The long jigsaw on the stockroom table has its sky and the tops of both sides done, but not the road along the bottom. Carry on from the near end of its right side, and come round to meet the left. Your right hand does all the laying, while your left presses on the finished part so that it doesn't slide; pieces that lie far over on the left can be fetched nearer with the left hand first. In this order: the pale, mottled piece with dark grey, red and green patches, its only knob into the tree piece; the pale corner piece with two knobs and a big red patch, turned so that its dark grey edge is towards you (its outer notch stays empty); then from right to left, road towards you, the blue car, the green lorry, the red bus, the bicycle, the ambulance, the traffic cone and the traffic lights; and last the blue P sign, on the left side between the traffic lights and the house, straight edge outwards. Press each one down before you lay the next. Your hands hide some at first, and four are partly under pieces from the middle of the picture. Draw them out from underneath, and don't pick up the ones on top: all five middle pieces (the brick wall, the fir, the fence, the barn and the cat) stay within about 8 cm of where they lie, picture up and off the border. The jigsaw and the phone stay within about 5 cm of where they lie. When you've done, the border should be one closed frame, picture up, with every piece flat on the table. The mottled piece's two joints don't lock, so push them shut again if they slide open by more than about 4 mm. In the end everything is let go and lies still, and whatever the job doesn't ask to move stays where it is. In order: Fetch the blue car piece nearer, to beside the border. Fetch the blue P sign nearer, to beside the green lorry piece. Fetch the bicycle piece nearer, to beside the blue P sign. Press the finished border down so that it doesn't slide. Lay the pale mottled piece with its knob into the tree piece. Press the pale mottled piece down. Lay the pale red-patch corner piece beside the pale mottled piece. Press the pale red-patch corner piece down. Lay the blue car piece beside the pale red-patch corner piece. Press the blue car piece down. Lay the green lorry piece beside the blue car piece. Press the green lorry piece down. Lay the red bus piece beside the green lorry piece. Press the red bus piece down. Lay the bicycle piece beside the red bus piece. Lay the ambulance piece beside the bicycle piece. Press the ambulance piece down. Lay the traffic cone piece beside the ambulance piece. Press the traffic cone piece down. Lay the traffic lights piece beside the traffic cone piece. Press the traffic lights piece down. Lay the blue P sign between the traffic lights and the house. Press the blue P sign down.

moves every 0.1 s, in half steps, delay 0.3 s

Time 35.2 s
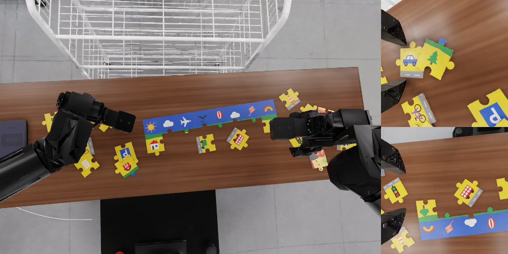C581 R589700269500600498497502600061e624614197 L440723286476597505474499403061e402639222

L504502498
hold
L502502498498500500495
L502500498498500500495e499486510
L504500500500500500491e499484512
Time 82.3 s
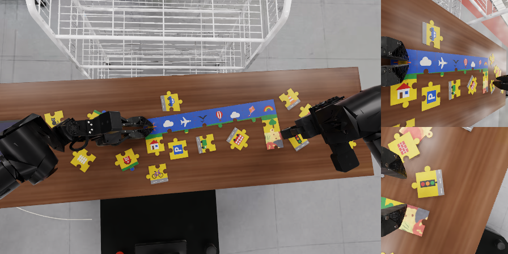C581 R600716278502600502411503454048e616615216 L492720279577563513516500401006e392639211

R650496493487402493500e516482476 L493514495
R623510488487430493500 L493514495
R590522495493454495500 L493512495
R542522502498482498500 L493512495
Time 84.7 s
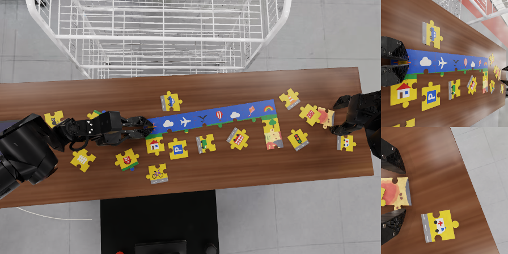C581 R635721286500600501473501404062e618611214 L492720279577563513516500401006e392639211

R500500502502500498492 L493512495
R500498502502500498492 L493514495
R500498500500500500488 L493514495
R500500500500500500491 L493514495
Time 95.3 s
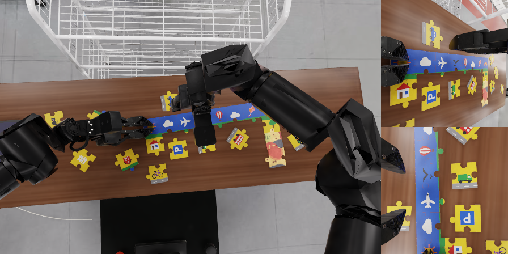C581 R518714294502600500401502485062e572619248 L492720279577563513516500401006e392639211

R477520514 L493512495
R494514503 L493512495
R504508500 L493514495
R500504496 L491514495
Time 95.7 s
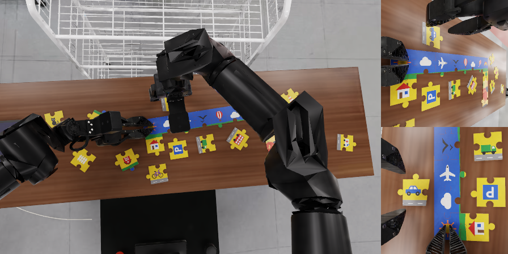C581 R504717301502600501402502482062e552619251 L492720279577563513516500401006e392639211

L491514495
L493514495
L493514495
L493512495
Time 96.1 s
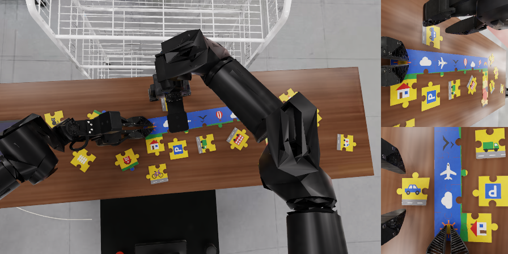C581 R504719301502600501402502483062e549620250 L492720279577562513516500401006e392639211

L491512495
L491512495
R500510498498502500500 L493510495
R502520498 L493510495
R504520498 L493510495
R502516500 L493510495
R500508500 L493510495
L493510495
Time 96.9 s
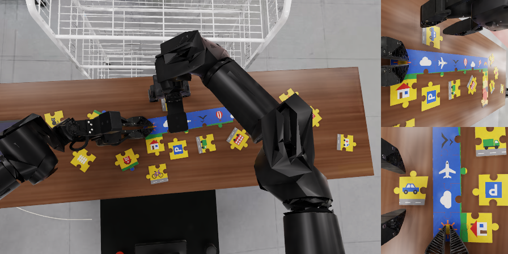C581 R504721301502600500401502483062e548621250 L492720279577562513516500401006e392639211

R500500500500502500493 L493512495
R500498502500502500493 L493512495
R500498502500502500489 L493512495
R502498502502500500492 L493512495
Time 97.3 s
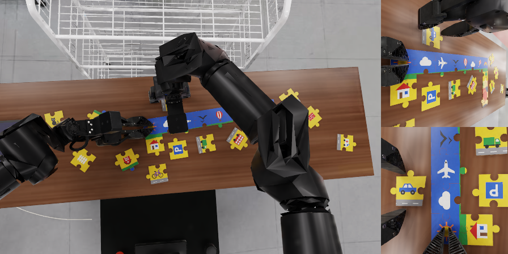C581 R504723300502600500401502483062e547621250 L492720279577563513516500401006e392639211

R502500500500500500487 L493512495
R502500500500500500490 L491512495
R502498500500500498492 L491514495
R500496498500500498492 L493514495
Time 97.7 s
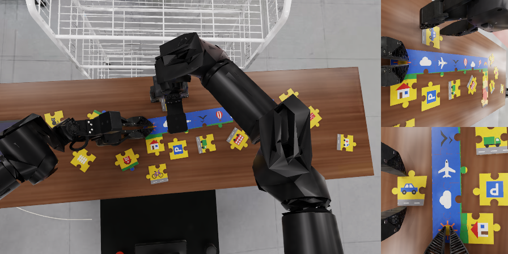C581 R504722301502600500401502484053e547621250 L492720279577563513516500401006e392639211

R500490498500500500492 L493514495
R498482500 L493512495
R498482502 L491512495
R496484504 L491512495
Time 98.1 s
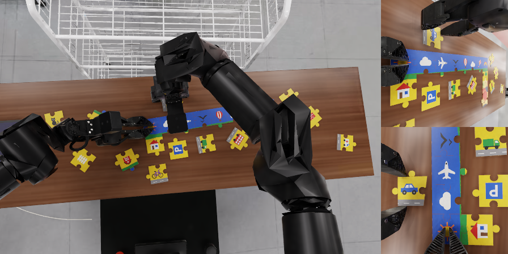C581 R505722300503600500401503484052e548621250 L492720279577562513516500401006e392639211

R498490502 L493512495
R498494502 L493512495
R498496502 L493510495
R498496502 L493510495
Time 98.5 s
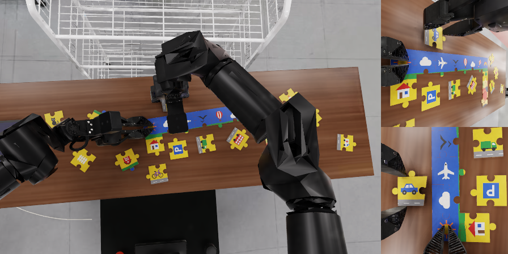C581 R505720300503600500401503483052e550620250 L492720279577562513516500401006e392639211

R498496502 L493510495
R498496502 L493510495
R498498502 L493510495
L493510495
L493510495
L493510495
R517486488500490500490 L493510495
R534474475500478500490 L493510495
R560474458500462500490 L493512495
R575478444500448500490 L493512495
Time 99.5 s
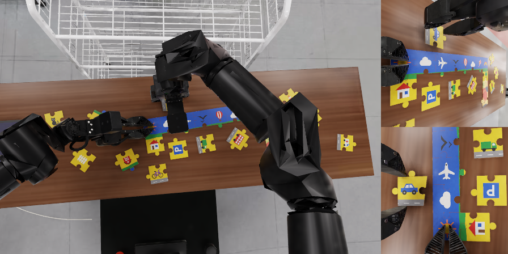C581 R505719300502600500402502482052e552620250 L492720279577563513516500401006e392639211

R592488433500438500490 L493512495
R599494426500434500490 L491512495
R601498420498432500490 L491512495
R599498420498432500490 L493512495
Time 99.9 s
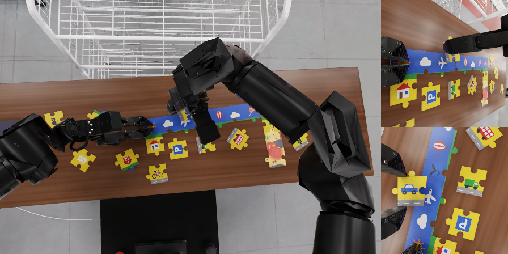C581 R518714291502600501411502455052e569617249 L492720279577563513516500401006e392639211

R598498418498432500490 L493512495
R598498416498432500490 L493512495
R600498414498430498490e602434434 L491512495
R600498412498430500490e599426422 L491514495
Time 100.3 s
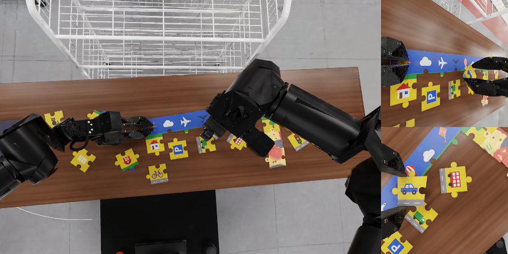C581 R539714277501600502442503418052e590613242 L492720279577563513516500401006e392639211

R596508418498438498490 L493514495
R591518421498444498490 L493514495
R566526435498458500490 L491512495
R551528451496470500490 L491512495
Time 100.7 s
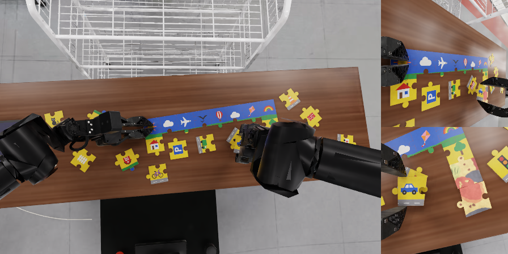C581 R559714263500600503487503401052e609603228 L492720279577562513516500401006e392639211

R526520475498484500490 L493512495
R513516489 L493512495
R502508500 L493512495
R502506498 L491512495
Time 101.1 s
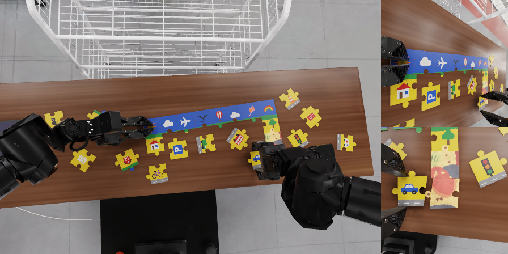C581 R571719252499600502516502401052e619598215 L492720279577562513516500401006e392639211

L491510495
L493510495
L493510495
L493510495
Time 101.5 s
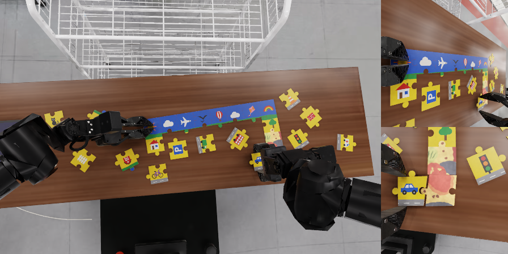C581 R572720252499600502516502401052e620598215 L492720279577562513516500401006e392639211

L493512495
L493512495
L493512495
R502500500 L491512495
L491512495
L493512495
L493512495
L493514495
L491514495
L491514495
L493514495
L493512495
L491512495
L491512495
L493512495
L493512495
L493512495
L491512495
L491512495
L493510495
R500502500e493492513 L493510495
R500504500e493492515 L493510495
L493510495
R498502500 L493512495
R498504498 L493512495
R498504498 L493512495
R500504498 L491512495
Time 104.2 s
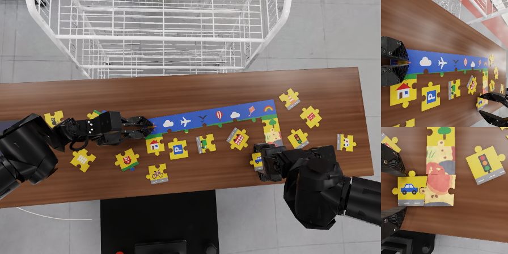C581 R572721252500600502516502401052e619598216 L492720279577563513516500401006e392639211

R500504498 L491512495
R500504498 L493512495
Re495496511 L493512495
Re495496511 L493512495
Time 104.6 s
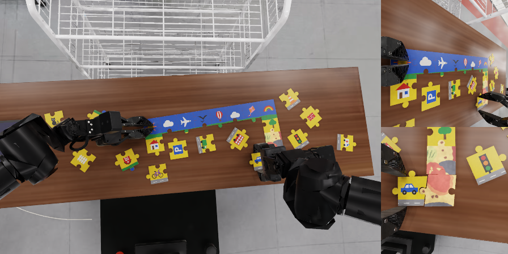C581 R572721252499600502516502401052e619598216 L492720279577563513516500401006e392639211

L491514495
L491514495
L493514495
L493514495
L491512495
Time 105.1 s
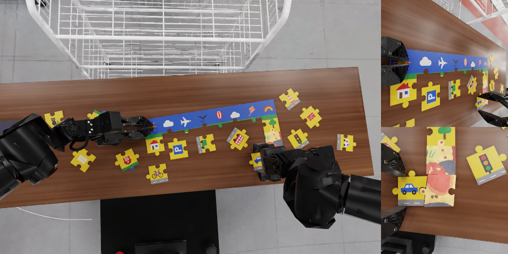C581 R572721252499600502516503401052e618597217 L492720279577562513516500401006e392639211

R500496498 L491512495
R500492498 L493512495
R500494500 L493512495
R500496502 L493512495
L491510495
L491510495
L493510495
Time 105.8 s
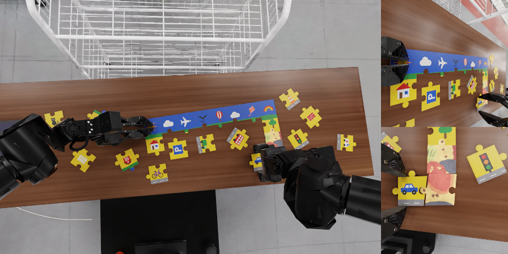C581 R572721252499600502516502401052e619597217 L492720279577562513516500401006e392639211

L493512495
R500500502 L493512495
R500502502 L493512495
R500504502 L491512495
L491512495
R500504500 L493514495
Re493496511 L493514495
R498504500e493496511 L491514495
L491514495
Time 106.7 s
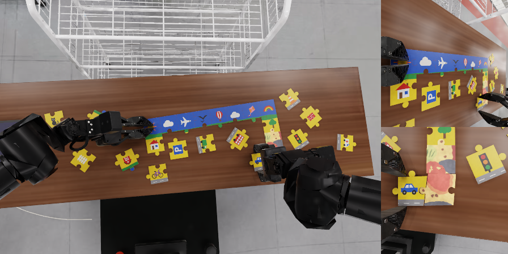C581 R572721252500600502516502401052e618596217 L492720279577562513516500401006e392639211

L493512495
L493512495
L491512495
L491512495
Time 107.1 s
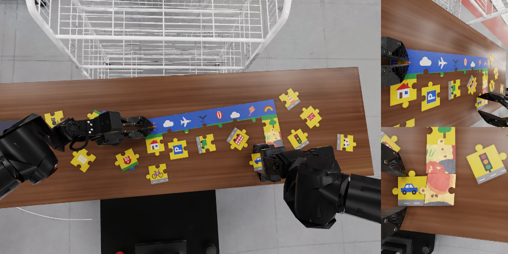C581 R572721252499600502516502401052e618596218 L492720279577562513516500401006e392639211

L493512495
L493512495
L493512495
L491512495
R500502500500500500514 L491512495
R500502500500500500508 L493512495
R500500500500500500506 L493512495
L493512495
R500488502 L491512495
R500476502 L491512495
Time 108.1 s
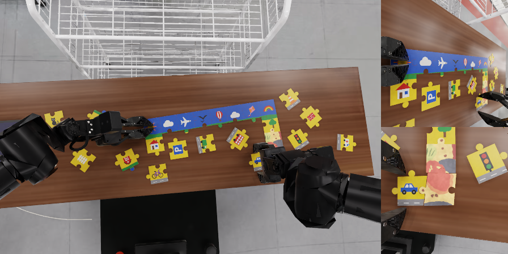C581 R572722252499600502516502401059e618596218 L492720279577562513516500401006e392639211

R529480507502500500469 L493512495
R559490510504502500469 L493512495
R547504505502504498475 L493512495
R516512502500502500490e497492506 L491512495
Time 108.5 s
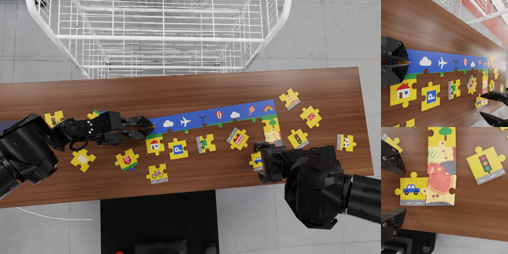C581 R572719252499600502517502401057e619595217 L492720279577562513516500401006e392639211

R500510500 L491512495
R506508501 L493512495
R502504502 L493512495
R502504502 L493512495
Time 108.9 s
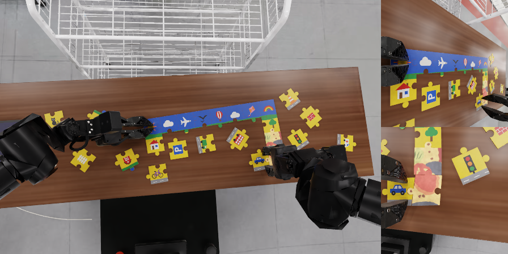C581 R578720253499600503516503401029e621594212 L492720279577562513516500401006e392639211

R502502502 L491512495
R502502500 L491512495
R502502500 L493512495
R502502500 L493512495
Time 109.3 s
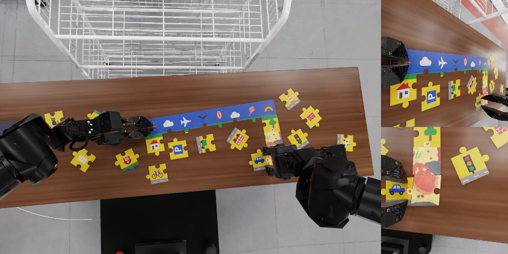C581 R578720253499600503516503401029e621594213 L492720279577562513516500401006e392639211

R502502500 L493512495
R502502500 L491512495
R504492500 L491512495
R504482500 L493512495
R484472504500516500508 L493512495
R467468507500532500508 L493512495
R443478516502546500515 L491512495
R455492510500536500512 L491512495
R451500513500538500508 L493512495
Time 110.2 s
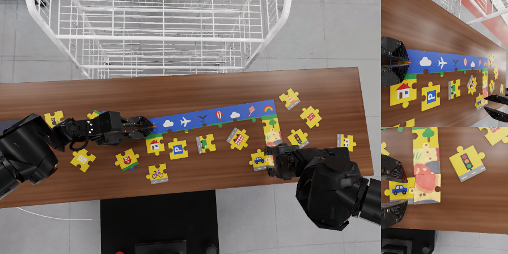C581 R577716253500600503507503400032e621593213 L492720279577562513516500401006e392639211

R469502507500534500500 L493512495
R455502514502540500510 L493514495
R459502508498544498509 L491514495
R439502516498550500508 L491514495
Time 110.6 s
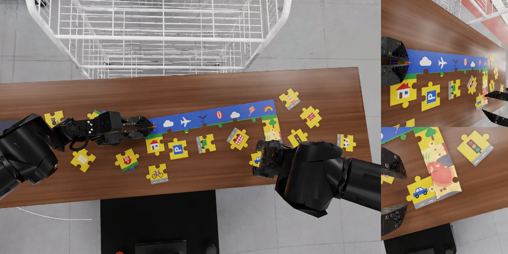C581 R568714255500600503478503403045e615596222 L492720279577562513516500401006e392639211

R453502515500544500500 L493514495
R441504516500556500510 L493514495
R457502510500546500509 L491512495
R439502518500560500507 L491512495
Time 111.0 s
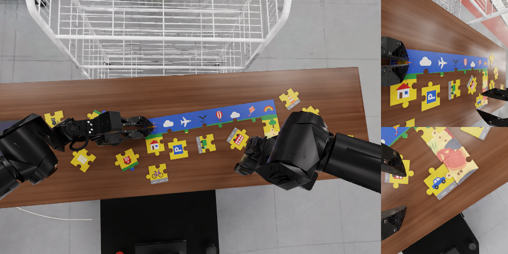C581 R558714257501600502448502415053e609601229 L492720279577562513516500401006e392640211

R427504515498576500500 L493512495
R421506516498576498500 L493512495
R441516510498558498500 L493512495
R452526507500542500500e482546502 L491512495
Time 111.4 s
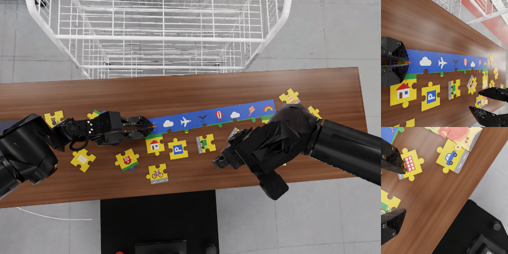C581 R545714260501600501417502444062e604605234 L492720279577562513516500401006e392640211

R478524500500522500500e492538497 L491512495
R491520493498506502500 L493510495
R500508498 L493510495
L493510495
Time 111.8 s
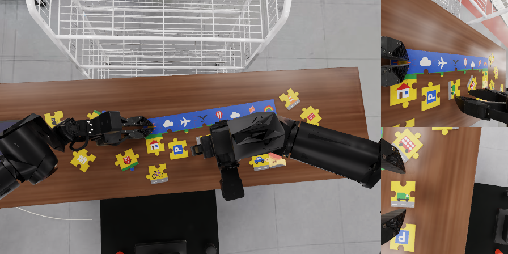C581 R534717262502600501402502479062e600611236 L492720279577562513516500401006e392640211

L493510495
L493512495
L493512495
L493512495
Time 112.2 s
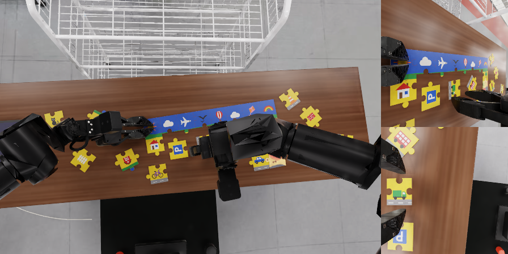C581 R533719262502600500402502481062e600613236 L492720279577563513516500401006e392639211

L491512495
L491512495
R500510500 L493512495
R500520500 L493512495
R500522498 L493512495
R502518498 L491514495
R500510500 L491514495
R500504500 L491514495
R500500500500500498493 L491514495
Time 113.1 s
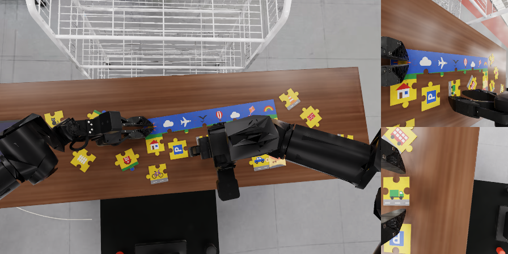C581 R533722262501600500402501481062e599614236 L492720279577562513516500401006e392639211

R500500500500500498493 L491514495
R500500500500500500489 L491514495
R502500502500502500493 L491514495
R502500500500500500488 L493514495
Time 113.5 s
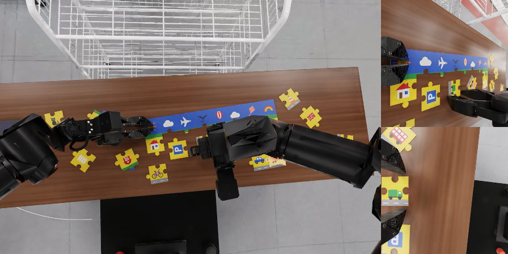C581 R533722262502600500402502480060e599615236 L492720279577562513516500401006e392640211

R502500500500500500489 L493514495
R500498498500500500491 L491514495
R500496498500500500492 L491514495
R502490498500500500492 L491512495
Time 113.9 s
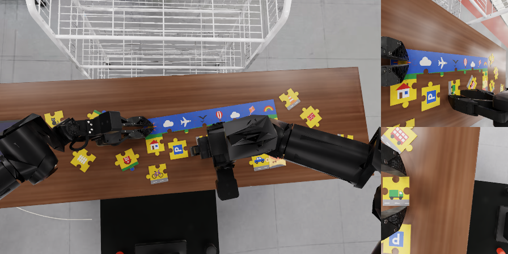C581 R533722262502600500402502481053e599615236 L492720279577562513516500401006e392640211

R502484500 L491512495
R500484502 L493512495
R500486502 L493512495
R500490500 L493512495
